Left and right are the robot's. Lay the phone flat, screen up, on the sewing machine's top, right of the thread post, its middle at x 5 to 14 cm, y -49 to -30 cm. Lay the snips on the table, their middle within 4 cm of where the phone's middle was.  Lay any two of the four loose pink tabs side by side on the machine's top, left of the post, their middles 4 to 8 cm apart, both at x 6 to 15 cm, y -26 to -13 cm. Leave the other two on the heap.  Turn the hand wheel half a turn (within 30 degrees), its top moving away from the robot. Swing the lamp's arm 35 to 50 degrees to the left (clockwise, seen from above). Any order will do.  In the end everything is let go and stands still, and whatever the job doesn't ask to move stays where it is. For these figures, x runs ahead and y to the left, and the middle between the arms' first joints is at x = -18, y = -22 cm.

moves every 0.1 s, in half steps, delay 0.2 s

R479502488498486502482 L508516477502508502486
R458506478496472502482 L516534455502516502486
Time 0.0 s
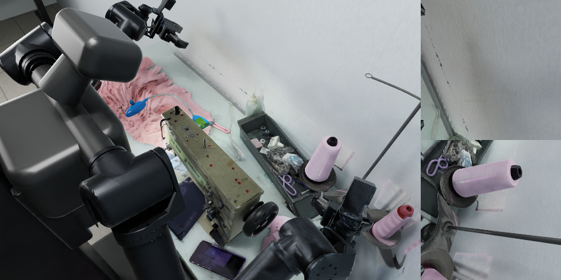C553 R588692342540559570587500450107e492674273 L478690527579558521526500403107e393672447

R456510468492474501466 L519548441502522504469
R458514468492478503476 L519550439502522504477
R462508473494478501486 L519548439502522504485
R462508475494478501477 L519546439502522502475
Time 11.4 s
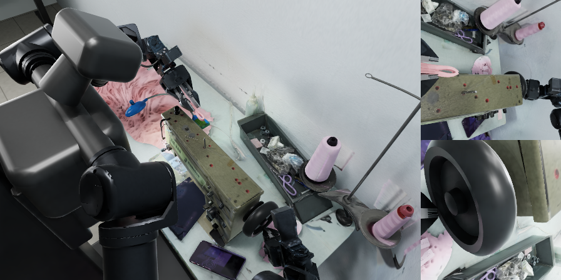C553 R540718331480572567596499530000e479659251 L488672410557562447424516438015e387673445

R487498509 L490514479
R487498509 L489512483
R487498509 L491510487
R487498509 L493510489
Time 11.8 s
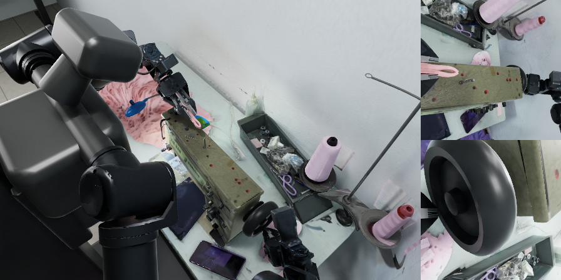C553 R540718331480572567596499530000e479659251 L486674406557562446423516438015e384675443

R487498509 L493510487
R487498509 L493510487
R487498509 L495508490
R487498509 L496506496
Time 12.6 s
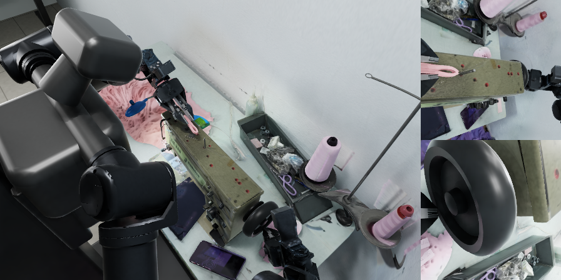C553 R540718331480572567596499530000e479659251 L484677403556563446423516438015e381675441

R487498509
R487498509
R487498509
R487498509
R487498509
R487498509
R487498509
R487498509
R499498492502496502514 L498514500
R510498477502494502506 L496528502
R507514464498484500515 L494536501
R499530460492474495512 L494534501
R483538466490468495526 L496526500
R476538474490466495519 L498520500
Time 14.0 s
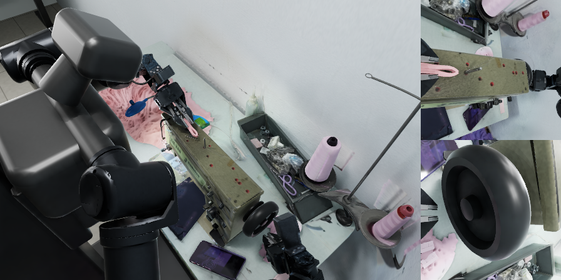C553 R540719326474572564592499538011e481658251 L483681403557562446423517438015e378675439

R474538480490466495528 L500510500
R473538482492466495520 L500506500
R471538484493466493529 L500502500498502502523
R471538484493468493520 L498502500498502502523
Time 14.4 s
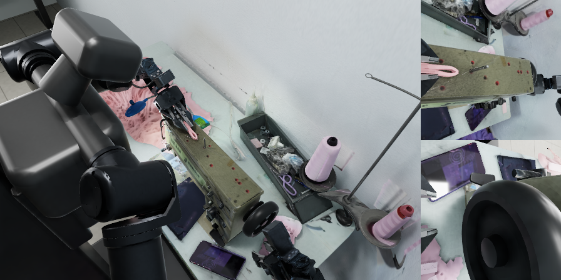C553 R534727320462577551580499560042e486656251 L483684403557562446423516438015e376675438

R471536488493468493528 L500500502500500500519
R471536490493466493519 L500500500500500500505
R468534493493466491525 L493476507500498500500
R468536495493468489516 L487450515
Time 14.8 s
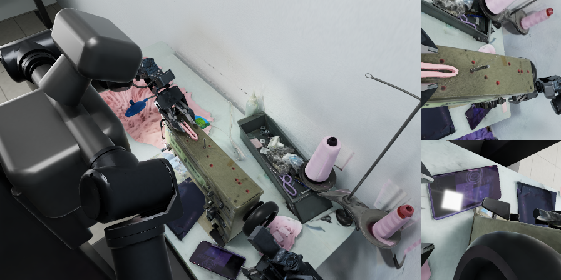C553 R528735317456582537563499578075e490656253 L483685403556562446423515438036e376675439

R472530504495472492511 L479452540500490502500
R475524508497478494500 L473470560500484504500
R479520508497480492500 L469482562498482506500
R487510507498490496500 L467490563498480506500
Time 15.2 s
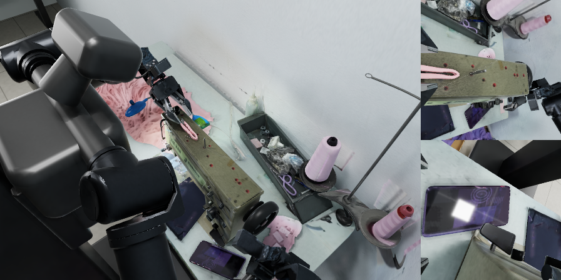C553 R522742315455586522545500589096e492657255 L480677408557563448425514435037e375674440

R493500507 L464498565498480506500
R500498504 L464502565498480506500
L464504565498480506500
L464508565496482506500
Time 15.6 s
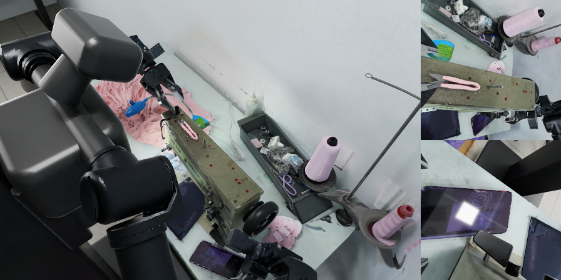C553 R519744316456588518539500592096e492658255 L473676421562564455434510425037e368673438

L466510567496480506500
L479508540498486504500
L479508538496488504500
L476510548496486504500
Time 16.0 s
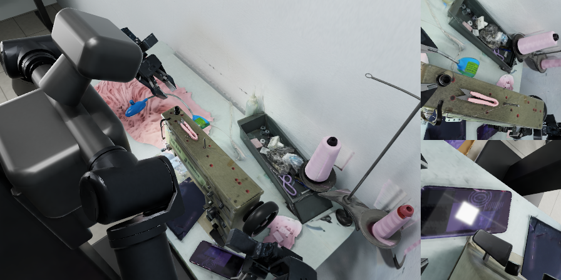C553 R519744316456588518539500592096e492658255 L467677433564566461444506417037e362672434

L478512550496486504500
L481510541496488502500
L486506527498492502500
L490508519498494502500
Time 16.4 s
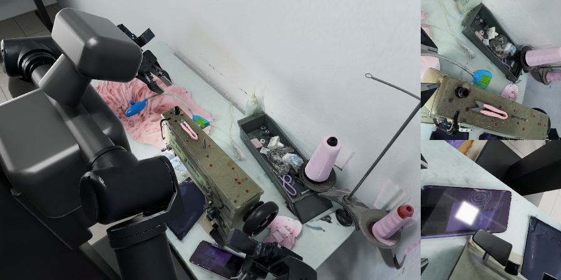C553 R519744316456588519539500592096e492658255 L462678442566566465451503413037e359672431

L492510519498494502500
L495510518498494502500
L495508516498494500500
L495508514
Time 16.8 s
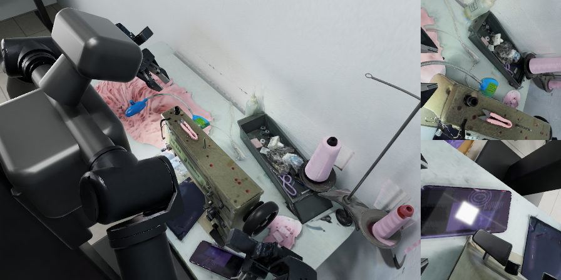C553 R519744316456588519539500592096e492658255 L461680446567567468455501411037e358672430

L495508514498496502500
L497506514498494502500
L497506514
L497504508
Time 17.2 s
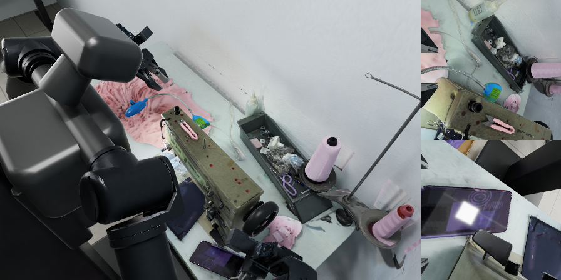C553 R519744316456588518539500592096e492658255 L460682448568567469458500409037e357672429

L498502504
hold
hold
hold
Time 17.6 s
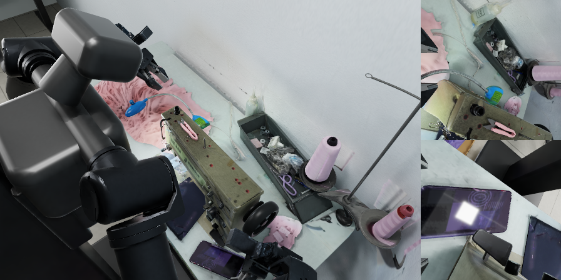C553 R519744316456588518539500592096e492658255 L459682450568567470459500409037e357673428

hold
R490520503 L513522493
R479538506 L525542484
R473544510 L530548476
R477538510 L526542480
R485526507 L519530486
R490520505 L519522490
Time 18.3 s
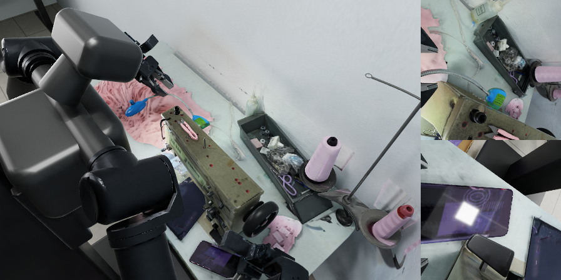C553 R516751317456588518539501592096e491661257 L464689448568567470460500408037e359674427

R494516503 L519518492
R492514503 L517514491
R496508504 L510508495
R498504502502498500460 L506504499500500500462
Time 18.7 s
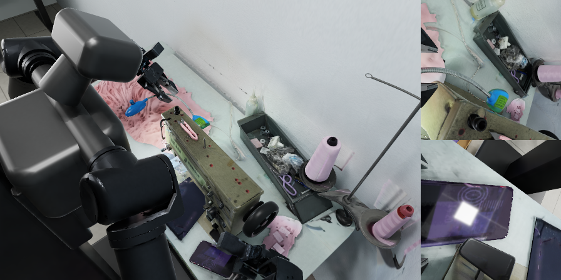C553 R514755318456588518539501592096e490663259 L467694446568567470460500409037e360675426

R500502500502498500460 L504500500500500500462
R500502500500500500460 L502502500500498500475
R500500500500500500460 L498502500500500500484
R500500500500500500460 L498502500500500502484
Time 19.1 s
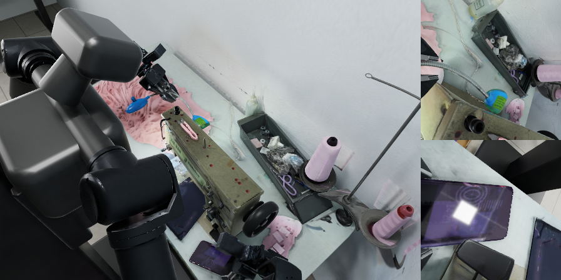C553 R513755319455587519539500592081e490664259 L469695445568567470460500409017e361676426

R500502500500500500460 L498502500500500502484
R500496500
R500490500
R500486500
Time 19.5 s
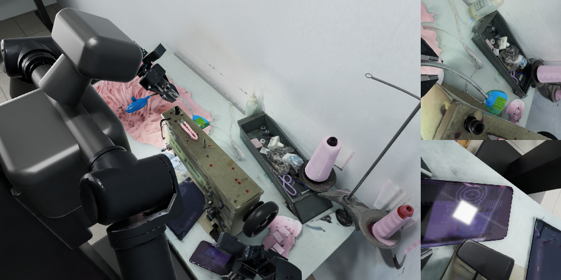C553 R513755319455587519539500592081e490664259 L469694445568567470460500408016e361676426

R500486498
R500486498
R500488498
R498494498
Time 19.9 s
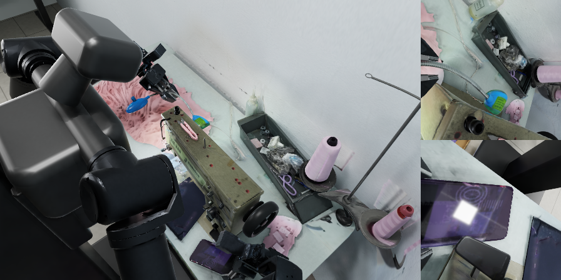C553 R513753319455587519539500592081e489663258 L469694445568567470460500408016e361676426

hold
hold
hold
hold
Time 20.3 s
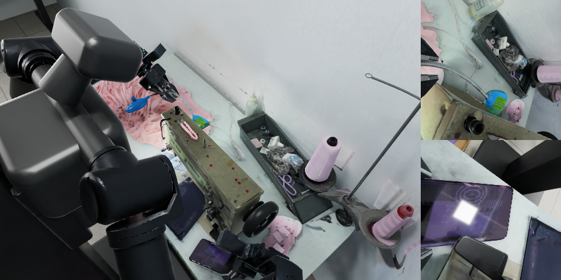C553 R513752319455587519539500592081e489661257 L469694445568567470460500408016e361676426

R492482477 L502502502500504500490
R484464454498498498490 L506502504500510500490
R480450450 L505502506500512502490
R477442458498502502490 L505502506500512502490
R479438460 L506502504500510502490
R482436470498506502490 L507502507500512502490
